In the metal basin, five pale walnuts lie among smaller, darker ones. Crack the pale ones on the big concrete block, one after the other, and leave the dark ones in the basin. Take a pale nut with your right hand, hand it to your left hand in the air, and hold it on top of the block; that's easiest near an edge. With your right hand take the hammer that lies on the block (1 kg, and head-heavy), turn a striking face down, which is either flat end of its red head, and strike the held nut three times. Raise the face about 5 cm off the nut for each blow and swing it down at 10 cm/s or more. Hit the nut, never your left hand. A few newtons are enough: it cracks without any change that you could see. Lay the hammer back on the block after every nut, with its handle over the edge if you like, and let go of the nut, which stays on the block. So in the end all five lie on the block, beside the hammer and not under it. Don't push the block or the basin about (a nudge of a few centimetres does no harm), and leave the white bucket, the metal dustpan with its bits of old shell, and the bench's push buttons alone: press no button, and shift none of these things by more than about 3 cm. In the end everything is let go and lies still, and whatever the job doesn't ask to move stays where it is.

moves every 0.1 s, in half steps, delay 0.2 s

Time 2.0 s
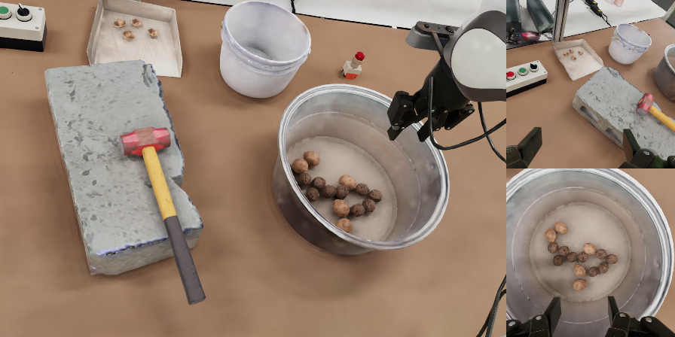C556 R610654368502600498599498513056e634550258 L415636367560563548577468445088e367550227

R481558440504500505500 L570546473535522485500
R482560441507502505500 L570550476535522485500
R483562447507502505500 L573552480533522484500
R484564450505502503500 L573554483533522484500
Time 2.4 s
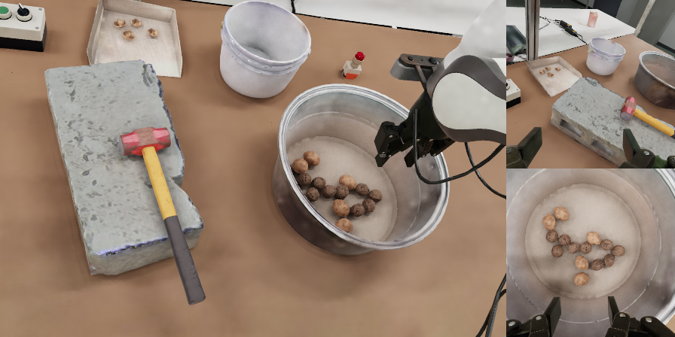C556 R608665361502600498599499515056e634551256 L427643362571548551568472432088e364550231

R486564454504502505500 L574556486534522482500
R485566458504502505500 L573556490534522482500
R486572468504504505500 L572560494534522482478
R485576472502504504500 L570564500534520482478
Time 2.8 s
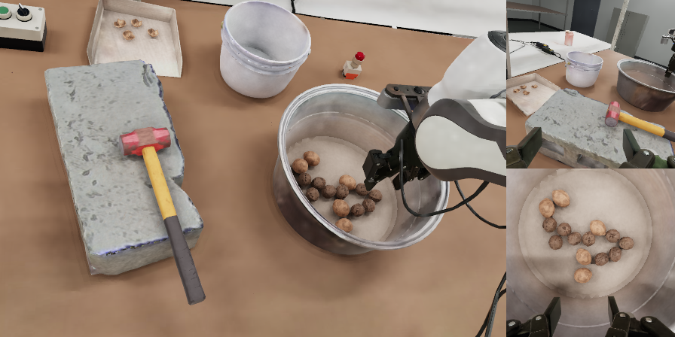C556 R607676355502600498599498517056e634551256 L439650358581532549557479420088e368549241

R485578480 L564564506533518484478
R485572487 L557560513531516487493
R484564491 L548550522527512489500
R485542494500506503500 L533532523519508494500
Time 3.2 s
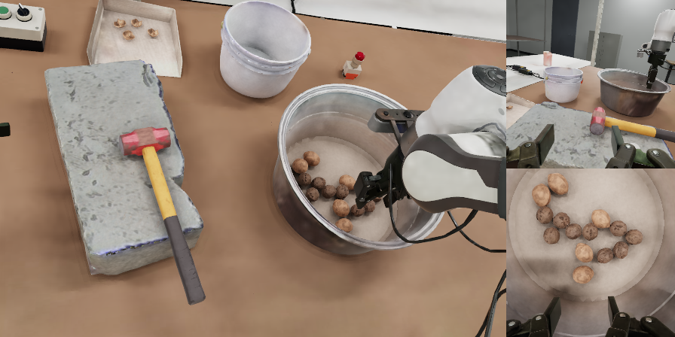C556 R607686351502600500599499517056e633550259 L449659355589516543545487412065e376551257

R485534497500506503500 L526524523516506494500
R485528497500504503500 L522514518516506494500
R488526496 L520510514515504493500
R488524496 L516512511513504495500
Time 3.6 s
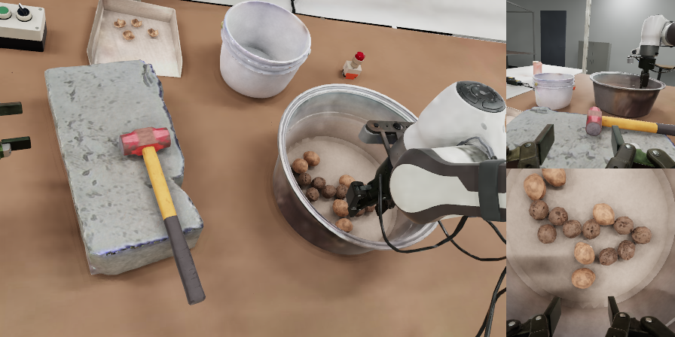C556 R607693351502600499599499517056e631550266 L455666356592509539539492408066e383556269

R491522496 L514512512512502496500
R491522496 L514512512512502496500
R491520496 L515510510511502495500
R491522496 L515510510512504494500e533524530
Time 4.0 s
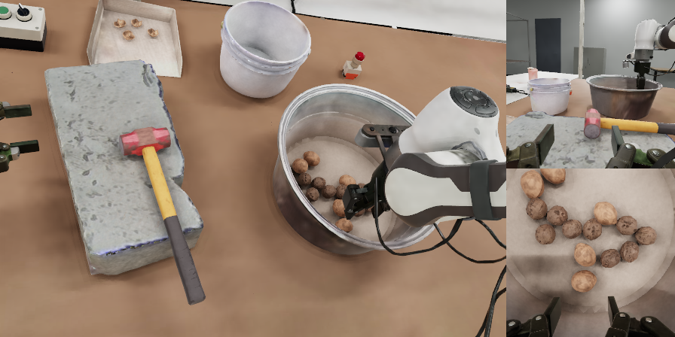C556 R607696351501600499599499517056e630550269 L457668357593505537537496407066e385559274

R491516496 L513508509511502495500e531520522
R491510496 L509508509508500499500
R492506497 L507504507507500500500
R492502497 L505498506
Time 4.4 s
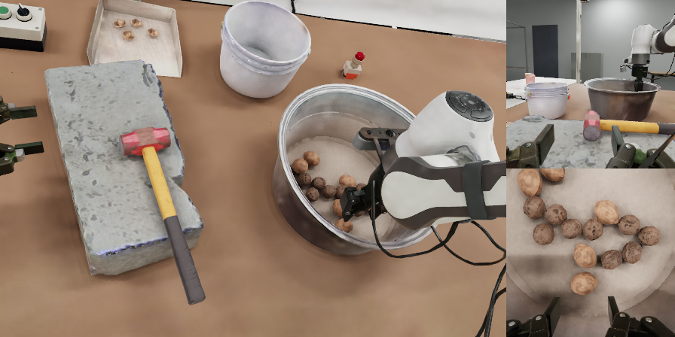C556 R606699351501600499599499517056e630550272 L459669358594501535535497406066e388561278

R492502497503504502500 L501494506
R492502497503504502500 L499494504
R493502495 L500496503
R495502497
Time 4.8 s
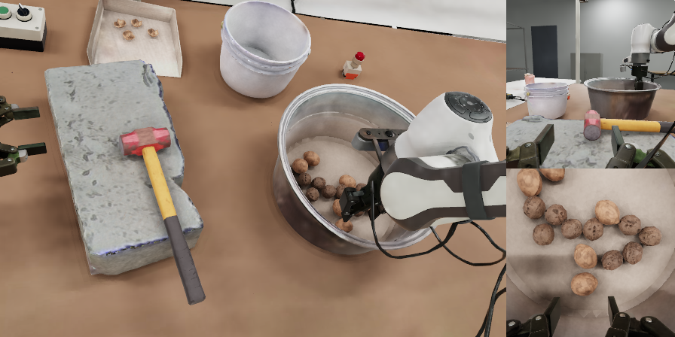C556 R606699351501600499599499517056e630550273 L460670358594501535535499406066e389562279

R497500498
hold
hold
hold
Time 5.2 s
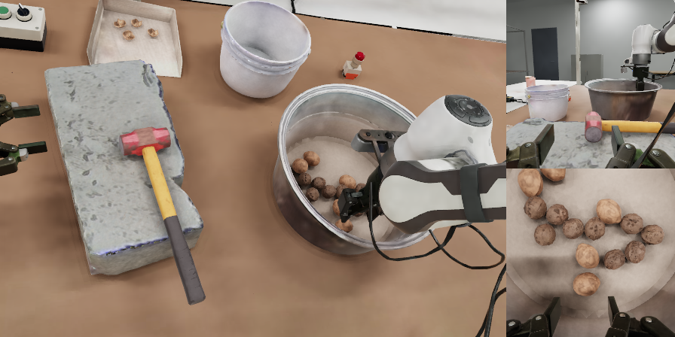C556 R605699350500600500599500515056e630550273 L460669358594500535535500406066e390562279

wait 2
R499514504
R500530507
R500548507
R499558504
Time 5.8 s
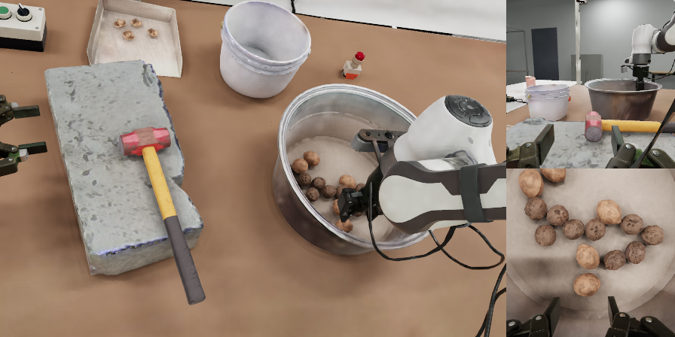C556 R605700351500600500599500515056e629550273 L460669358594500535535500406066e390562279

R499558504
R501544506
R503536507
R503528510
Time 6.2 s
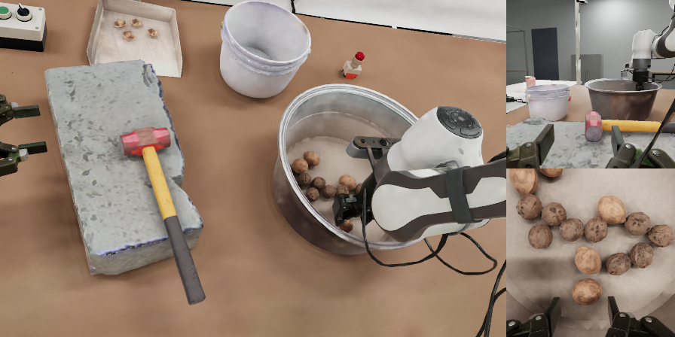C556 R605706351499600501599501515056e628551280 L460669358594500535535500406066e390562279

R502526511
R502526511
R504526512
R504528512
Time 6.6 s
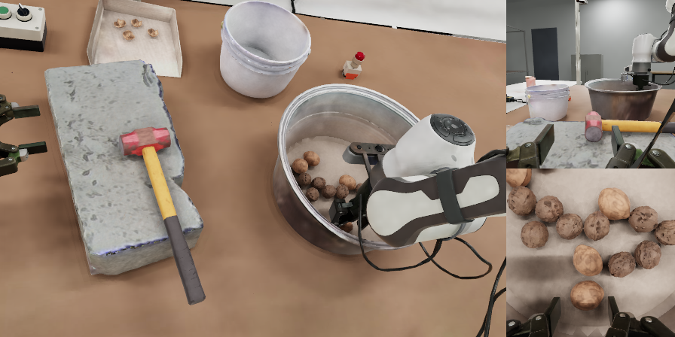C556 R605710350499600501599501514056e627552285 L460669358594500535535500406066e390562279

R504524512
R502520514
R504514515
R504510515
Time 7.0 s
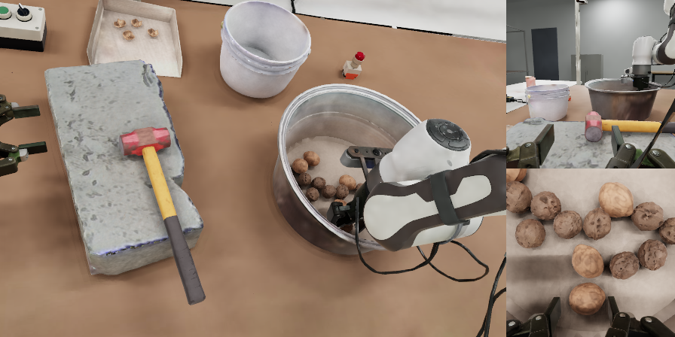C556 R605712350499600501599501514056e626552289 L460669358594500535535500406066e390562279

R504506515
R505506513
R506506512
R507506507
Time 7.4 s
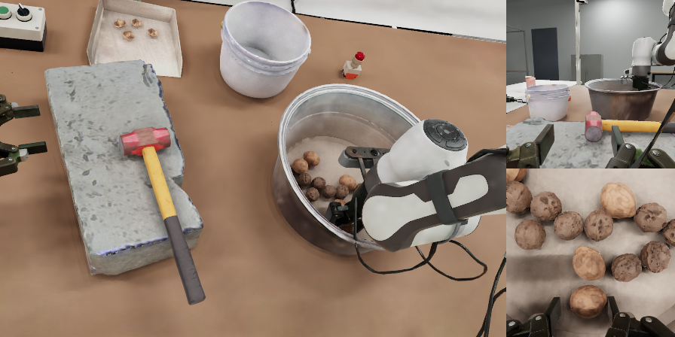C556 R604713350499600501599501514056e626553290 L460669358594500535535500406066e390562279

R507504505
hold
hold
hold
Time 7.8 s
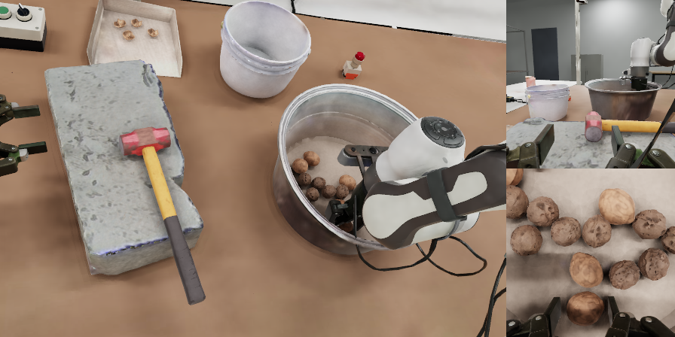C556 R605714352500600500599500515056e626553292 L460669358594500535535500406066e390562279

R500496497
R500498497
R500496497
R500496497
R500496497
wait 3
R500496500500500500460
R500496500500500500460
R500496500500500500460
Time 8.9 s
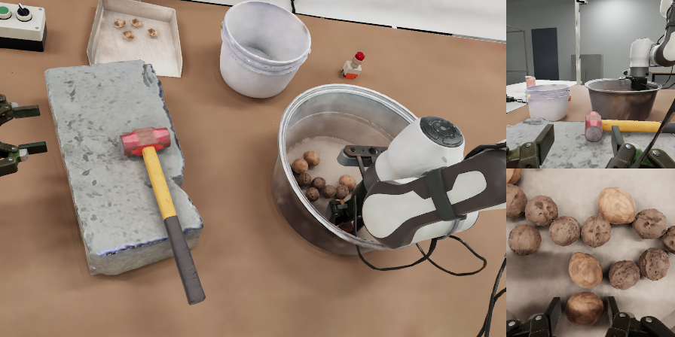C556 R605714352500600500599500515055e626553293 L460669358594500535535500406066e390562279

R500498500500500500460
R500498500500500500460
R500498500500500500460
R498472499
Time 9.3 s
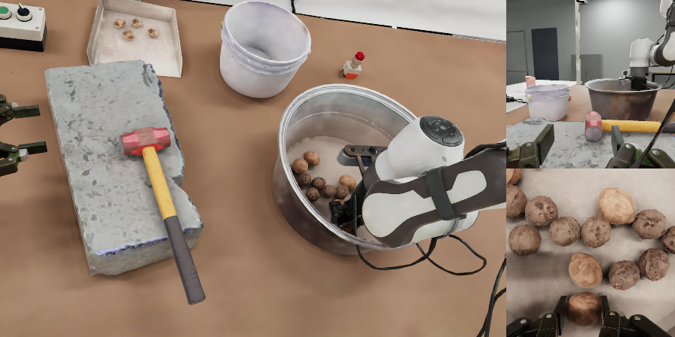C556 R605714352500600499599500515041e626553292 L460669358594500535535500406066e390562279

R498448499
R489422502500500507490
R478404507500500514490
R471402507499498519490 Le516500494
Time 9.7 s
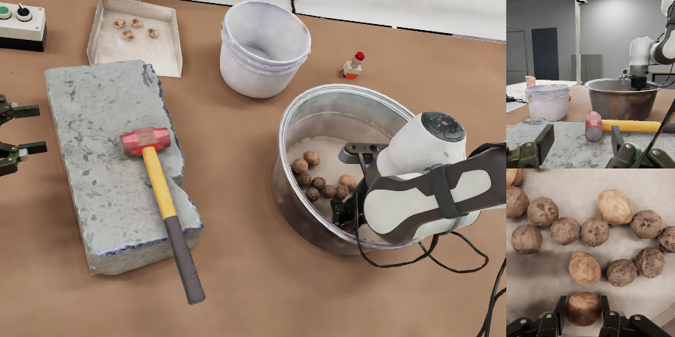C556 R605711352501600498599499515041e627552288 L460669358594500535535500406066e390562279

R462404510496496527490 L515494506e521500490
R455410512494496533490 L530486509
R450420516493494534490 L545484512
R446424521494494537490 L558478518
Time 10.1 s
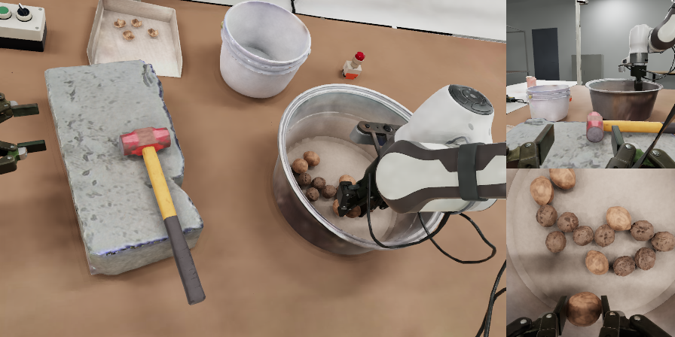C556 R602697353493600496599508515041e630550274 L460669359593500535535501407066e391562278

R442426523492496539490 L565476526
R452442520494496533490 L557480523
R448444522494496533490 L563478522
R440446524494498533490 L564476523e529498479
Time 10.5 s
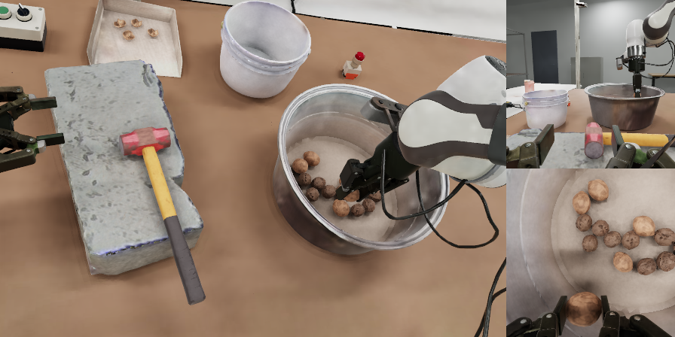C556 R595684355476597492595525517041e633550267 L467665361594499535535501406066e394562277

R428446526494498537490 L564476523e529498479
R421448530494498537490 L561476521
R417454532492496539490 L552482519
R414464532494496537490 L541488519
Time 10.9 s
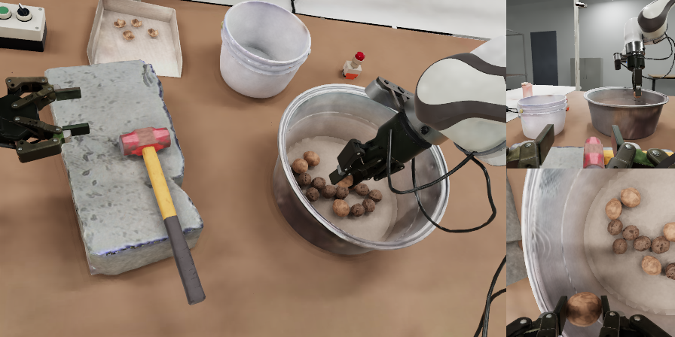C556 R586675356462591487590540517041e635550267 L476661365594498535535501406066e396562275

R412476536492498536490 L532492517
R411486540492498536490 L527496514
R409494543490498535490 L525498513
R409500546489498536490 L525500510e525504488
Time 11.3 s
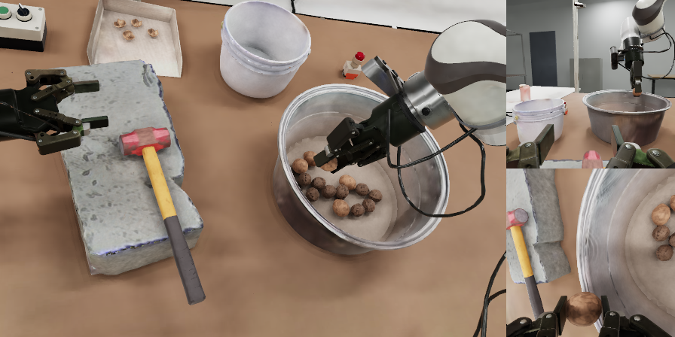C556 R573666357446582483581557517041e635550269 L482658367594498535535501406066e398562274

R405504548489498536490 L525500510e528504488
R407508550490498535490 L526502508
R405512548490500535490 L526504508
R404516550490500535490 L524504512
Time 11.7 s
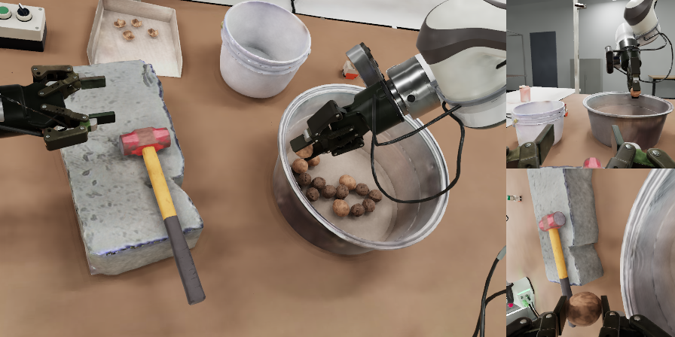C556 R560661359432570477569571515041e632550276 L484656368594498535535500406066e400562273

R405518548492500536490 L516506511
R404520550493500534490 L512508511
R402522549491500533490 L509510509
R401524548491502533490 L507510507
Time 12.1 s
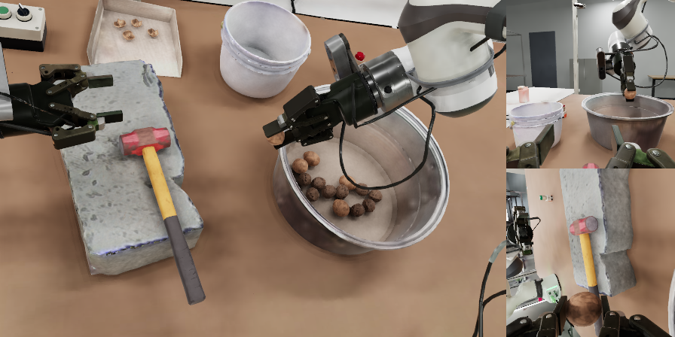C556 R546658361422556472554583513041e628552286 L487655368594498534534501406066e401562272

R401524548490502535490 L507510507e524506490
R401526548490502535490 L507508507e525506488
R401528548490502535490 L509508504
R401528551490502535490 L509506501
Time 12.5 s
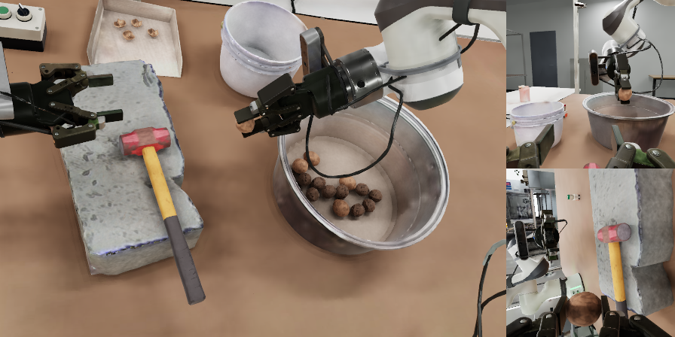C556 R532655363414540468539592510041e622555296 L487655369594499535535500406066e402563272

R400530549490504535490 L503504502
R400530549490504535490 L496502502
R399530547490504535490 L493498503
R400530545490504535490 L496498499
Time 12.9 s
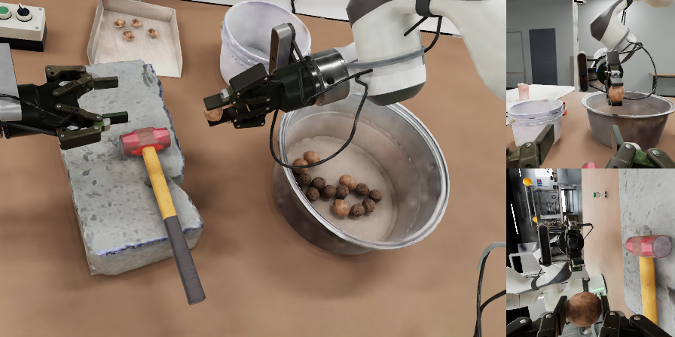C556 R518653365410523464522597506041e616561306 L488656369594500535535500406066e405563271

R400532538493506531490 Le511500491
R401534533493506527490 L501498496e512500489
R406536527495508518490 L502498494
R415536524496510512490 L502500494
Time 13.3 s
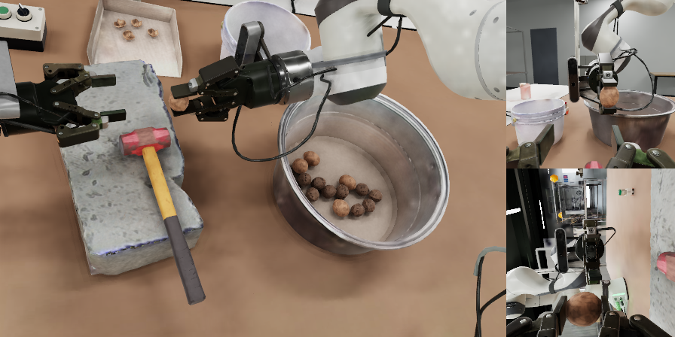C556 R504652366408507461507600502041e611567315 L487656370593501536536500407066e405563271

R428536523498510506490 L498500496
R452540527498512503490 L494500498
R461542529497512500490 L494498498
R465544529497514500490 L497498498e511502491
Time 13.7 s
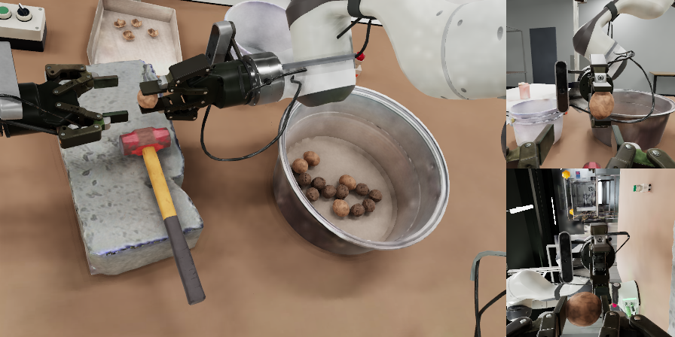C556 R493651365409500459500600501041e607572318 L488656369594501535535500406066e406564270

R463546528498514499490 Le512502489
R463546528497514498490
R464548526497514498490 L502502497
R466546528496514499490
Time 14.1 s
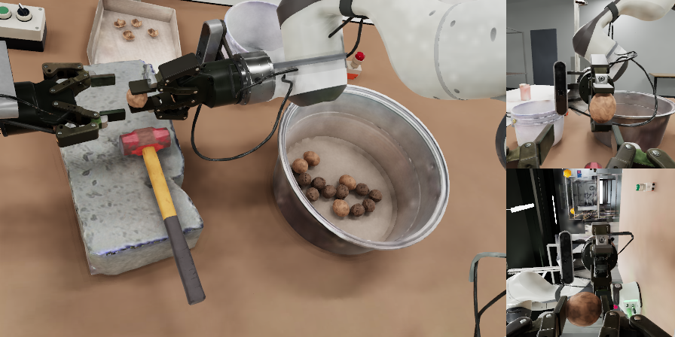C556 R489650364409500459499600501041e605573318 L487656369594500535535500406066e407564269

R468548529496514499490
R469548530496514499490
R474548533497514498490 Le510502492
R479548534497514498490 Le510502492
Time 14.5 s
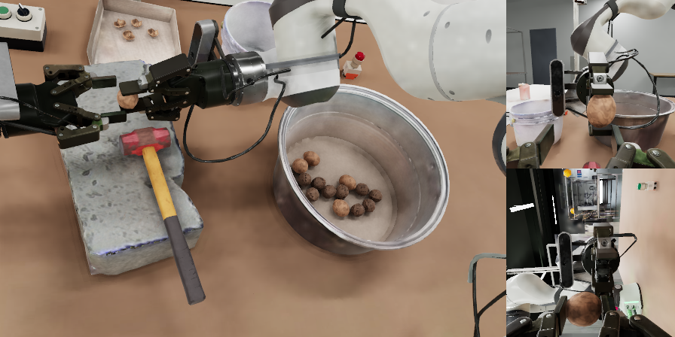C556 R486650362409500459499600501041e604573318 L488656369594500535535500406066e408564269

R483546535497514498490
R486546534496514499490 L504502498
R486546534496514499490
R489542526496510499490
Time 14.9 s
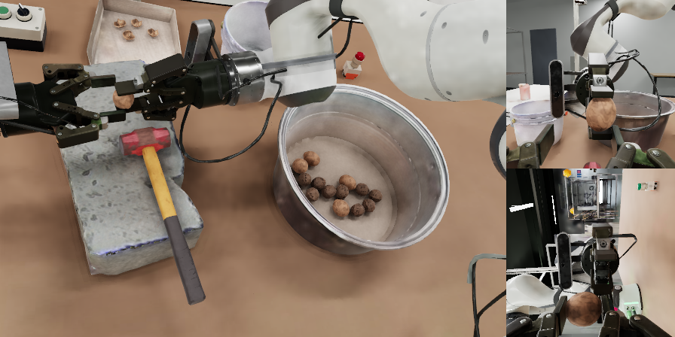C556 R485651363409500459500600502041e603574319 L488656369594500535535500406066e409564268

R495530518497506500490
R498514513
R501500508
R502492504
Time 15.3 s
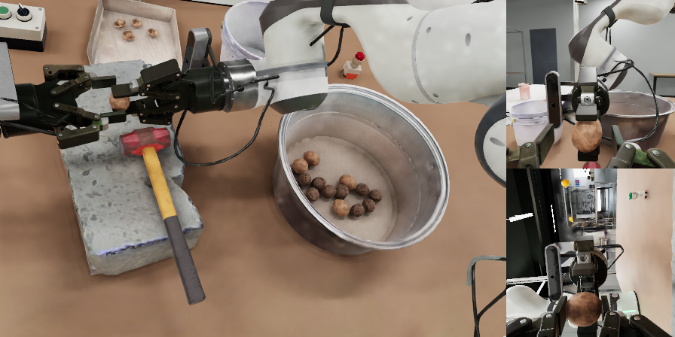C556 R483657366407500464501600499041e602576321 L488656369594500535535500406066e409564268

R503490500
R503494495
R503496492
R505498493
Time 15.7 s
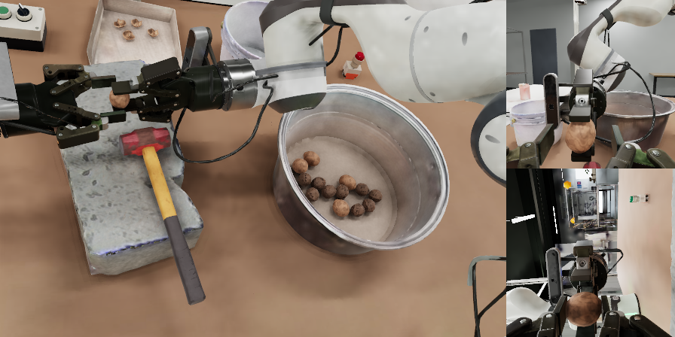C556 R483657367407499464500600499041e602577322 L488656369594500535535500406066e409564268

R505498493
R505498493
R505498493
R505498493
R505500493
R505502493
R503502495
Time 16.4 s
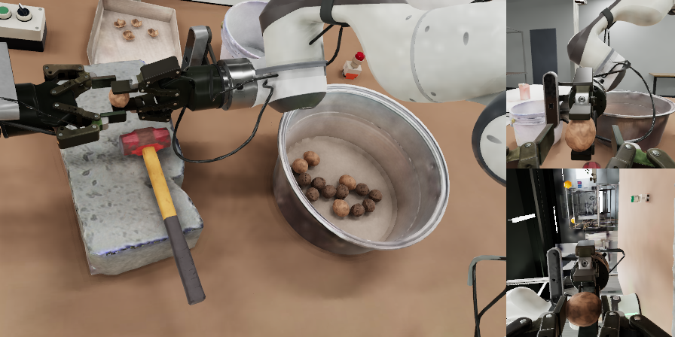C556 R483656367407499464499600499041e602577322 L488656369594500535535500406066e409564268

R502502497
hold
hold
hold
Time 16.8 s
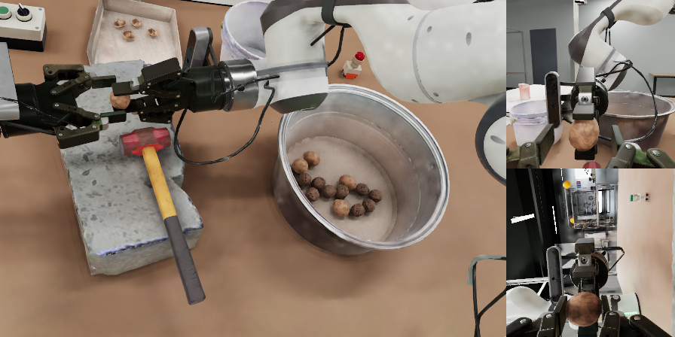C556 R483656367407500464500600499041e603577321 L488656369594500535535500406066e409564268

hold
L500500500500500500460
L502500501500500500460
L502500501500500500460
L502500501500500500460
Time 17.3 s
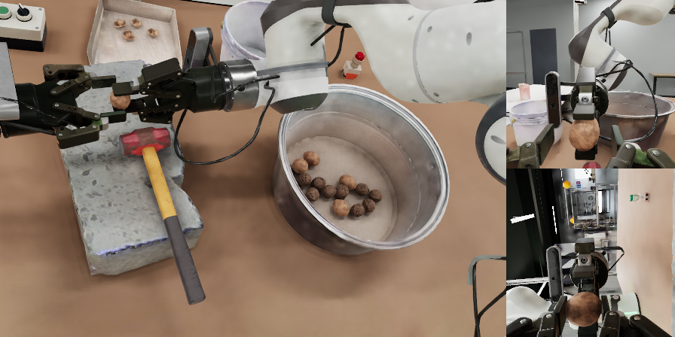C556 R483656366407500464500600499041e603576321 L488656369594500535535500406058e409564268

L500500503500500500466
L499500502500500500469
R500500497500500500530 L499500502500500500469
R498500499500500500530 L499500502500500500469
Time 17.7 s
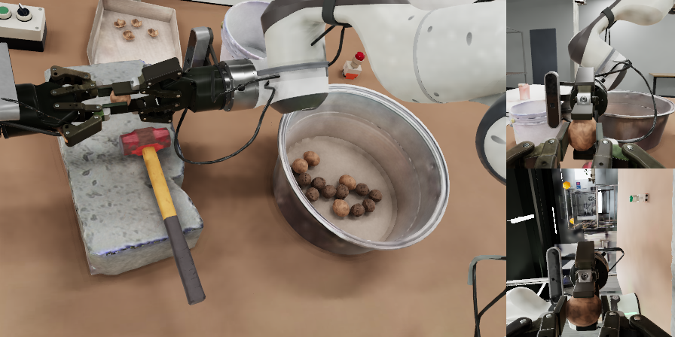C556 R483656367406500465500600499041e603576321 L488656369594500535535500406031e409564268

R498500499500500500530
R498500499500500500521
R523502506500500500509
R547504513
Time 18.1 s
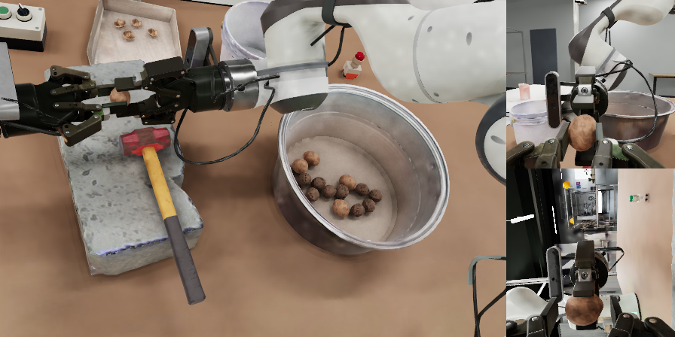C556 R483656367407500464500600499066e603576321 L488656369594500535535500406031e409564268

R552508512508500486500 L478504497498500503490e501496491
R553508505511498474500 L454506492498500506490e491490489
R543504498516498460500 L443522512497500508490
R532500493517498451500 L442538523496502509490
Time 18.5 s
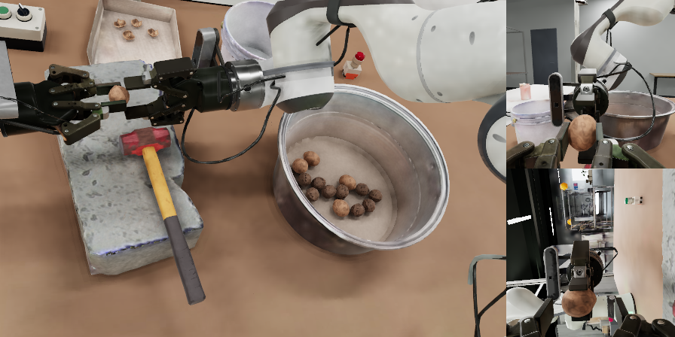C556 R487658368406504465503600501071e604575320 L486656370593500536536500407031e409564268

R524500487518500447500 L451550539495504511490
R521504483518500447500 L461560553495506511490
R521510483516500445500 L467564568496506512490
R523514484515500447500 L472566575496506512490
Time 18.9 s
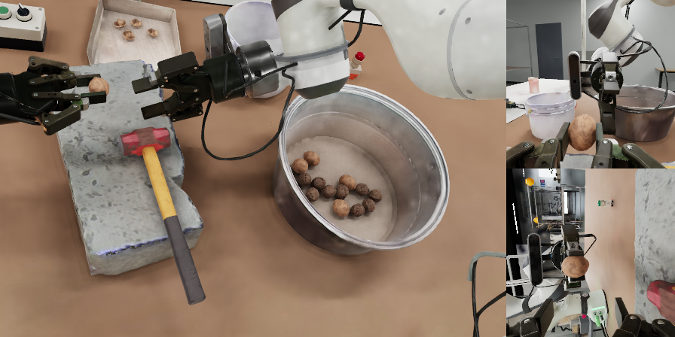C556 R492659369410528466526596512071e606569313 L478659375592504538538500408031e411566269

R524516490515502447500 L476566573495506514490
R523518492517502448500 L477564567494508513490
R522518493517502448500 L480556557495508511490
R522516493517502448500 L483548549496506509490
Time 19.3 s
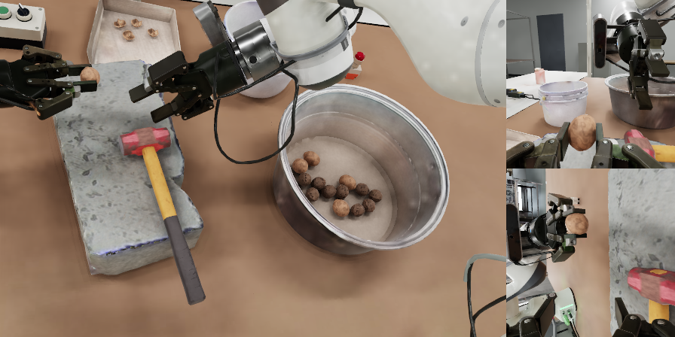C556 R494661367422555470550584521071e606563304 L473667386592509538539500408031e415573276

R521516495517504448500 L484540540497506508490
R519514497518504449500 L488534531497506508490
R518514498518504449500 L488530524497506505490
R517512500518504449500 L489526519497506505490
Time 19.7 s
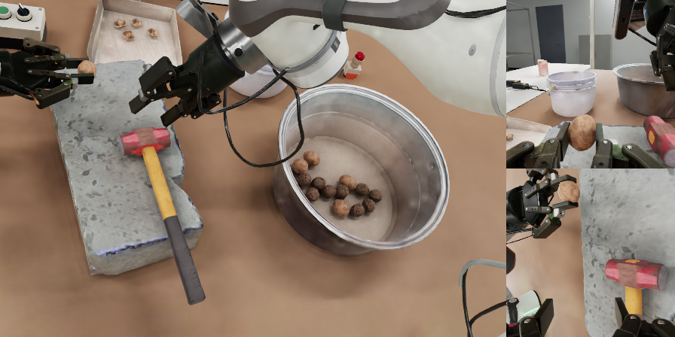C556 R497663365440576476570565529071e606561299 L470672394591514538538500408031e418579281

R515512503518504449500 L490524515498506503490
R513510506518504449500 L491522513498506503490
R510512507518504449500 L492520511498506503490
R513512506517504448500 L491520509496504502490
